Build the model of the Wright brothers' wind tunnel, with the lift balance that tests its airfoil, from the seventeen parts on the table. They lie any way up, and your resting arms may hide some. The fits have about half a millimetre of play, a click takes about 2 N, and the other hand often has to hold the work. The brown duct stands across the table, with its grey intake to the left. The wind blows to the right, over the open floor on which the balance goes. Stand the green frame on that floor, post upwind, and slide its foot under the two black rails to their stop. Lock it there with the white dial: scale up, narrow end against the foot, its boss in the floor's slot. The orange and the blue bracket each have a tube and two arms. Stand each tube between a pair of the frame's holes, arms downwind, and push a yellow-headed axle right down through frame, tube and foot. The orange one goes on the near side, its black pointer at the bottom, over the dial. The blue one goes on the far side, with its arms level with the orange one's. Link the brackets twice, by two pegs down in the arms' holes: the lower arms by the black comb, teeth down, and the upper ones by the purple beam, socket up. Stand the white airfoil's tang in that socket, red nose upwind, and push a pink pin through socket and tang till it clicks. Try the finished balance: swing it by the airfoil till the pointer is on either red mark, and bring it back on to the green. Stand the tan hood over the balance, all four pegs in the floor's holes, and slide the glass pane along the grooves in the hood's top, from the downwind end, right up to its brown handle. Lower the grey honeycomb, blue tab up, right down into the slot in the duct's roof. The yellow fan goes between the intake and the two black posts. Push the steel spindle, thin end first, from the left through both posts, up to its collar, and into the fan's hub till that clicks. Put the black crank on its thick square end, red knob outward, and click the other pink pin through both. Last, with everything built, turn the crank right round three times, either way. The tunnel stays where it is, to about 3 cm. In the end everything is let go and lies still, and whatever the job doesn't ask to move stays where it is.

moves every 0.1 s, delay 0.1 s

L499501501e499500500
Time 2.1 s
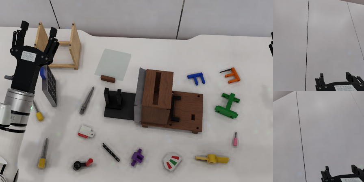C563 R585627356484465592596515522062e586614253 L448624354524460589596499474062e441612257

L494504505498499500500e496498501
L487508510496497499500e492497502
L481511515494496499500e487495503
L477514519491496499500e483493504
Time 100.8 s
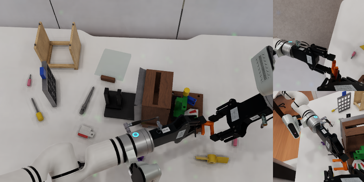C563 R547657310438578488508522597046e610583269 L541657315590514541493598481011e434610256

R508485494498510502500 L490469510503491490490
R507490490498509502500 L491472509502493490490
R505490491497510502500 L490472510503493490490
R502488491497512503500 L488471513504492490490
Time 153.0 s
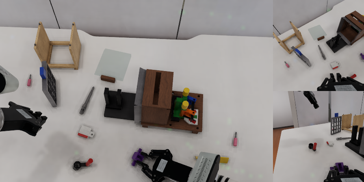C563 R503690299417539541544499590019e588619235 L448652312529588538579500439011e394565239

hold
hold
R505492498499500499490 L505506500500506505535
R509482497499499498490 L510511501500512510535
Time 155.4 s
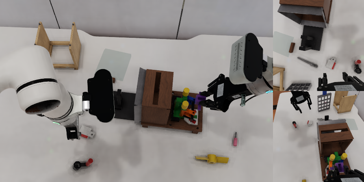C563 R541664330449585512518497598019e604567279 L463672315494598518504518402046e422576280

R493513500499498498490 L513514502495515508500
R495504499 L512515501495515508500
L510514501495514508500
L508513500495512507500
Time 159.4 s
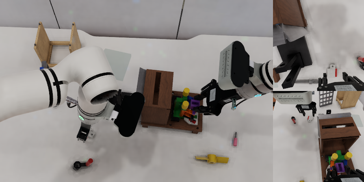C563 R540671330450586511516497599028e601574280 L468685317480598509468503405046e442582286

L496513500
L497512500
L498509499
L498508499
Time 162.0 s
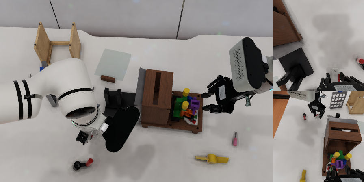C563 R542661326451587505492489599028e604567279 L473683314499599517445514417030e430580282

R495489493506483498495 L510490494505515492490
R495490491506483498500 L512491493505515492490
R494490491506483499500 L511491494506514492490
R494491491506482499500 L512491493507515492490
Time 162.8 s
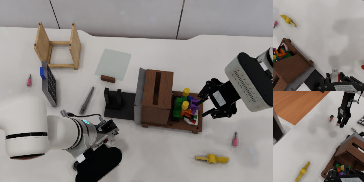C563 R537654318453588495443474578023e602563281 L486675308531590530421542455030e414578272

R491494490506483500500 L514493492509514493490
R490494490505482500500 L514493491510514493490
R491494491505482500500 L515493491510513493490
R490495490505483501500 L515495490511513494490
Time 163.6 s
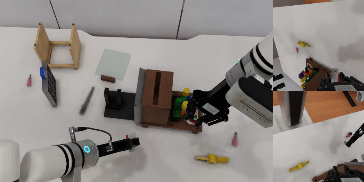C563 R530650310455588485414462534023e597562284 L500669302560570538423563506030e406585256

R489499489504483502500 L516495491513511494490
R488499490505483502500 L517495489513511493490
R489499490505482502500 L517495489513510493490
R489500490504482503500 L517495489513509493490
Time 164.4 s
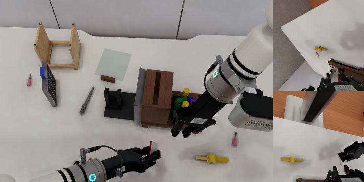C563 R523650302459588476411455489023e591564286 L512664297579545542439562549030e409598237

R493503495503489502500e494509501 L512497492508504496490
R496502497501494501500e497508500 L507497496505502498490
R498505496500497501500 L506498496504502498490
R498506497501497501500 L506498497505503498490
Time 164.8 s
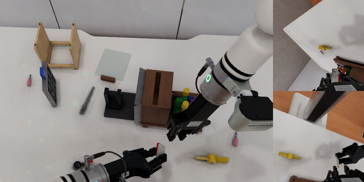C563 R522652301460588474414454478023e589567287 L515663295582538542443559558030e412602232

R497506497 L507498496505503497490
R496506497500497501500 L507497497506502497490
R497506497500496501500 L507498496505502497490
R498505497 L506498496504502498490
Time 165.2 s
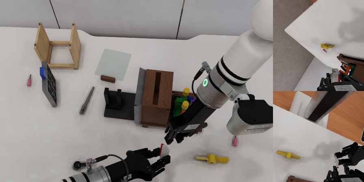C563 R520654300459587473416452474023e588568287 L518662293585532542448556565030e414605230

R499503498 L503499498
R500502499
hold
hold
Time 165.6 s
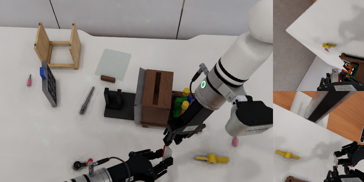C563 R520654299460587472416453473023e588569286 L518662293586531541448555566030e415606229

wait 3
R499506501500499501500
R497512501500499503500
R498509500
R498507499
R496507499
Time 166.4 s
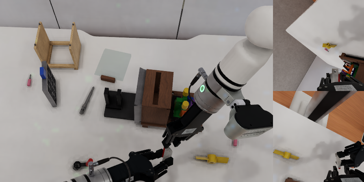C563 R519658299458586472418450473023e587572286 L518662293586531541448555566030e415606229

R497506498
R498505499
R498506499
R497507499
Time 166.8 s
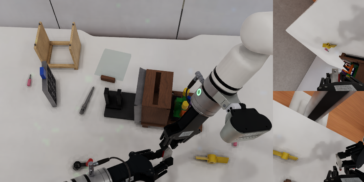C563 R518660298458586472418450473023e587573286 L518662293586531541448555566030e415606229

R498505499
R499502500
R500501500
R500501500500500500492
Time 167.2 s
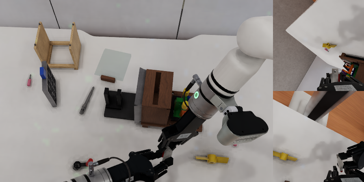C563 R517662298457586472418450473023e586574286 L518662293586531541448555566030e415606229

R500501500500500500492
R500500501500500500480
R501499501500500500483
R501499501501500500494
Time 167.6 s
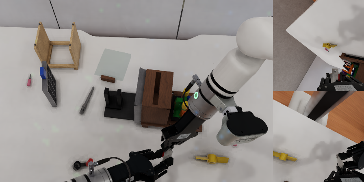C563 R517662298457586472418450473006e586574286 L518662293586531541449555566030e415606229

R501499501501500500494
R501500501500500500494
hold
hold
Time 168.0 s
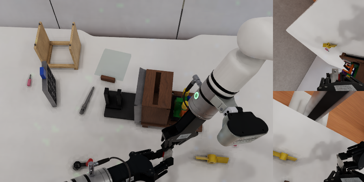C563 R517662298457586472418450472006e586574286 L519662293586530541449555566030e415606229

hold
hold
L500500500500500500514
L500500500500500500510
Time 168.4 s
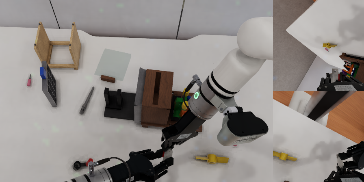C563 R517662298458586472418450472006e586574286 L519662293586531542449555566032e415606229

L500500500500500500506
R498499499
R498499499
R498499499
R503497507506495502494 L489496495
R507495515511490504494 L478492490
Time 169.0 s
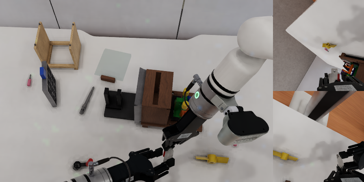C563 R517661299457586473420450468006e587574286 L517661292586530541449555566039e414604228

R512494520513490504494 L472495494494496499500
R512493519513490504494 L473498498487493498500
R513493519513489503494 L475500502485491498500
R513493519513490502494 L476501505485490499500
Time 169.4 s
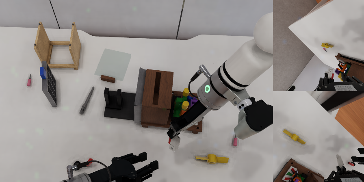C563 R522658307455588483430454445006e592572284 L507660291583534544446566552039e408599225

R513493519513490502494 L476502506485490498500
R513494520513489502494 L476502506485490497500
R513495520513490502494 L477502506485489497485
R512495519513490502494 L478501507485489497485
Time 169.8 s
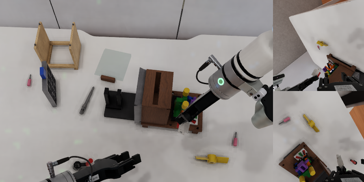C563 R526656315454588492443464426006e597570283 L497660293578540548443578527034e404593224

R513496519513489501494 L477502508485489497491
R513497519513490501494 L478501509486489497500
R513498519513490500494 L479501509487489496500
R514500519513489500494 L479501510487489496500
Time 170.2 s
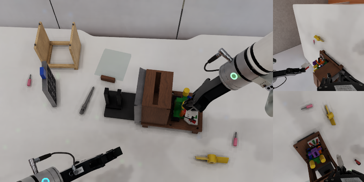C563 R531654323453588502458479412006e601570281 L488661296572546552447585499025e400587225

R512503519514489500494 L478502511487488497500
R513507518513491499494 L479501511487488496500
R509513511510492499494 L480501511488488495500
R506518507508494499494 L480502511488488496500
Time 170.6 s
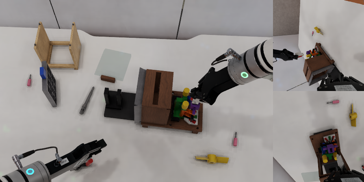C563 R535656330452587511473497404006e604572279 L479662300566551555456586473025e398583226

R503513502504498499494 L479503511488487496500
R501506499 L480501512489487496500
L480502512489487495500
L481502512489487495500
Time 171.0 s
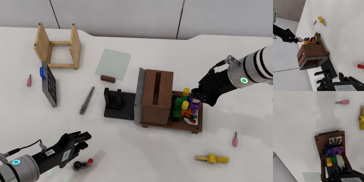C563 R535659331452587513474500403006e604574278 L470663304559556558470582450025e396579227

L480503513489486495500
L480502513489486495500
L481502513490486495500
L480503514490486495500
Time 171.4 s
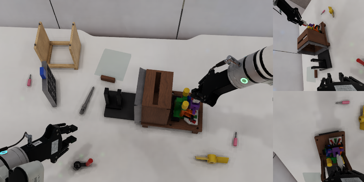C563 R535660331452587513474500403006e604574278 L462665309552561560490574433025e395576229

L481503513490485494500
L481503514491485495500
L481504513491485495500
L481504514492485494500
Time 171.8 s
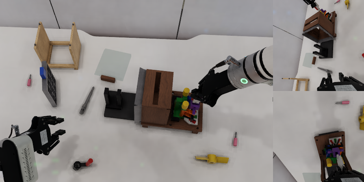C563 R535660331452587513474500403006e604574278 L454667314544566562513563423025e395575231

L482503515492485494500
L483503514492485494500
L484503515493485494500
L483504514493484494500
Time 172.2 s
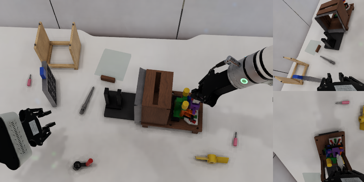C563 R535660331452587513474500403006e604574278 L445668319535569563537552423025e395576233

L485505514493484493500
L485506513493484493500
L485505515494484494500
L487505515494484493500
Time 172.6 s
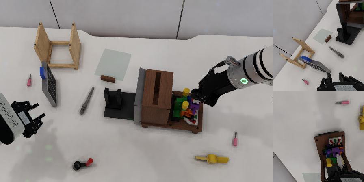C563 R535660331452587513474500403006e604574278 L437670326526572564559541430025e396579233

L487508513494483492500
L487506515495483493500
L488507514495484493500
L488509514495484493500
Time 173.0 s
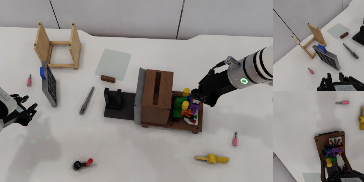C563 R535660331452587513474500403006e604574278 L430673331518574564579528446025e399585234

L489507516496483493500
L491507516496484493500
L491509516496484493500
L492508518497483493500
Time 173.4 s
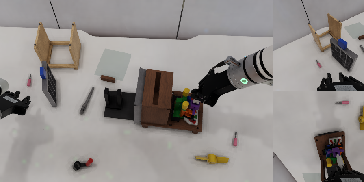C563 R535660331452587513474500403006e604574278 L423675338509577564593517468025e404592237

L495509518498484493500
L496510518498484493500
L500506511499491496500
L504505510500493497500
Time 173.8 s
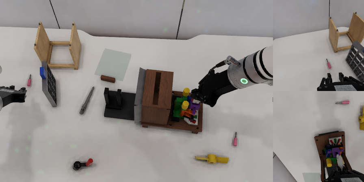C563 R535660331452587513474500403006e604574278 L419679344502578563599508488025e409598242

L501507512500489495500
L503508512499490496500
L504504507499495498500
L505503506500498499500
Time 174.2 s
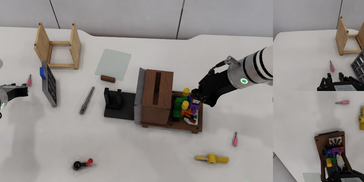C563 R535660331452587513474500403006e604574278 L419681348497578562600503501025e413601245

L503505506500498498500
L504504507500498498500
L504503507501498499500
L504503507501498499500
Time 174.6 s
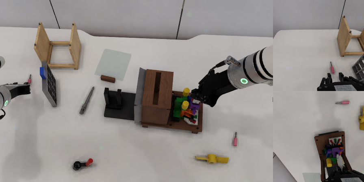C563 R535660331452587513474500403006e604574278 L418683350496578562600502505025e415602247

L504504506500497498500
L504502506
L504500503
L503499502
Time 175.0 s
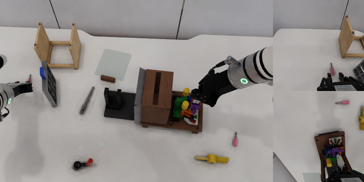C563 R535660331452587513474500403006e604574278 L419685351495578562600500508025e417603249

L502499501
L502499501
L502499501
L502499501
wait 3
R501500500501498500494
R502500500502496500494
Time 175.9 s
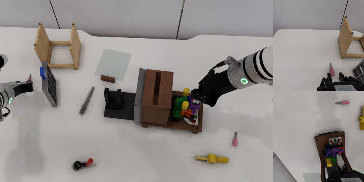C563 R535660331452587513476501403006e604575278 L419684351495578562600500507025e417603249

R501502500501497501494
R500504500
R500505499
R500504500
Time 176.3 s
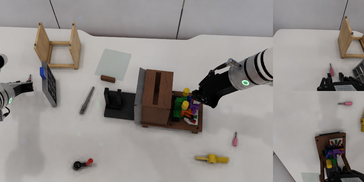C563 R536661331451586512478502402006e604576277 L419684351495578562600500507025e417603249

R500504501
R500505501
R501505500
R501505500
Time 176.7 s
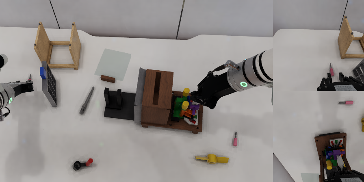C563 R535663331451586512478501402006e604577277 L419684351495578562600500507025e417603249

R501505501
R501505501
R501504500
R501502500
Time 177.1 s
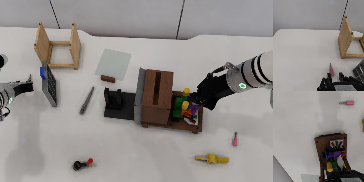C563 R535664331451586512478501402006e603578277 L419684351495578562600500507025e417603249

hold
hold
L501506503
L502511506499499500500
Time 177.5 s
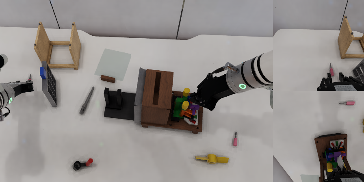C563 R535664331451586512478502402006e603578277 L419685352495578562600500507025e418603250

L503513507
L503510508
L501507506
L501505505
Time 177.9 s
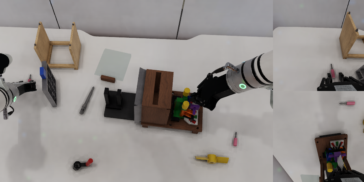C563 R535664331451586513478502402006e603578277 L419689354495579561600500508025e421604254

L501505505
L501505504
L501505505
L500504503
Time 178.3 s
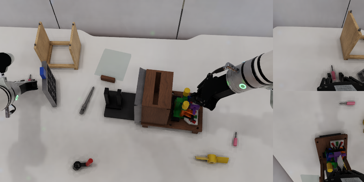C563 R535664331451586513478502402006e603578277 L419692356495579561600500508025e422603256

L501502502
hold
L500501500500500500492
L499501500500500500492
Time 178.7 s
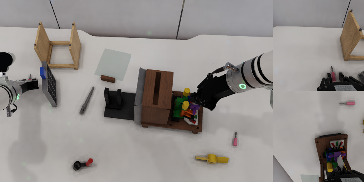C563 R535664331451586513478502402006e603578277 L420692357495579562600500508022e423603258

L498501499500500500478
L498500499500500500482
L498500499500500500493
L497500499500500500493
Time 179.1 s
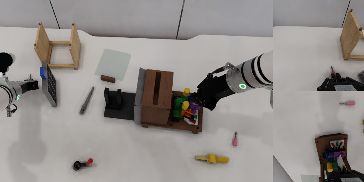C563 R535664331451586513478502402006e603578277 L420692357495579561600500508008e423603257

L498500500500500500493
L497500500
L497500500
hold
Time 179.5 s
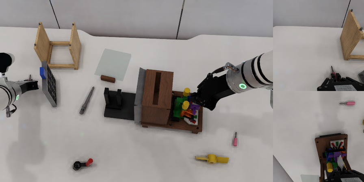C563 R535664331451586513478502402006e603578277 L419692356495579561600500508008e422603257

hold
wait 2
L499490495
L497479490
L494475474
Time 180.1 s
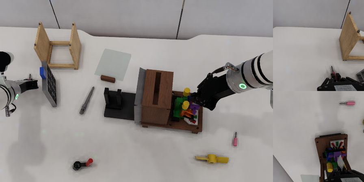C563 R535664331451586513478502402006e603578277 L420687355496578562600499508008e420603253

L495476459
L502484458
L509490464
L516491469
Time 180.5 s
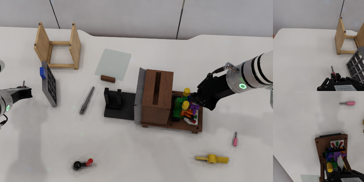C563 R535664331451586513478502402006e603578277 L423678341495578562600500508008e415604240

L511496480
L514497482
L522493478
L527493475
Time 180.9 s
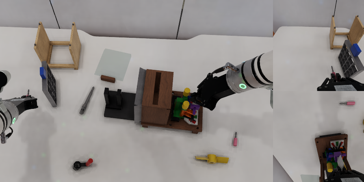C563 R535664331451586513478502402006e603578277 L431675333495578562600500508008e417607232

L515497484
L517498486
L525495482
L532494480
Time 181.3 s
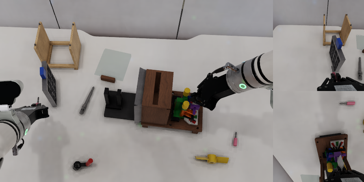C563 R535664331451586513478502402006e603578277 L440673326495579562600500507008e421610227

L518497488
L519498489
L526497485501500499493
L534495483501500497493e512506492
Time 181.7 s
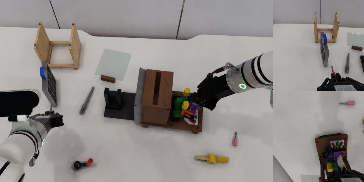C563 R535664331451586513478502402006e603578277 L450672321496578562600500507008e427613224

L518497489e503501498
L517496493501501496493
L528496490502502492493
L534497487503502490493
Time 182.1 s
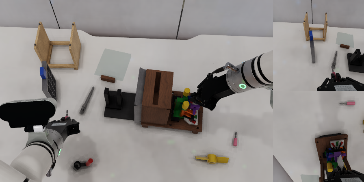C563 R535664331451586513478502402006e603578277 L461670317502577563600493505008e429614221

L519498492502500494493
L519498493501500494493e499499495
L529497491502501492493e499498494
L532496491503502491493
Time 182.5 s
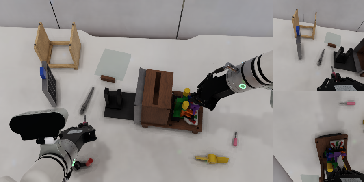C563 R535664331451586513478502402006e603578277 L473670313512575565598482503008e431614216

L517498495501501495493
L520499495501501494493
L531498494502501491493
L536499492501502490493e505501495
